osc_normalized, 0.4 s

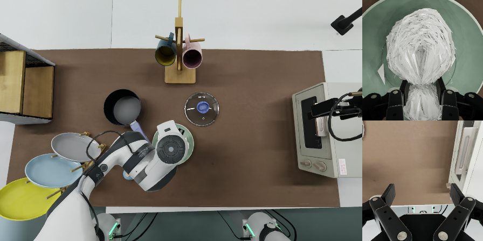R 519 -413 322, -13 -2 -99, -2 -100 2, 88. L 435 22 43, 0 0 -100, 91 -42 0, 41. Camera 458 -4 749, 12 0 -99, -1 -100 0

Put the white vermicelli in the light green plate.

[0.000, 0.000, 0.000, 0.000, 0.000, 0.000, -1.00, 0.000, 0.000, -0.026, 0.000, 0.000, 0.000, 0.07]
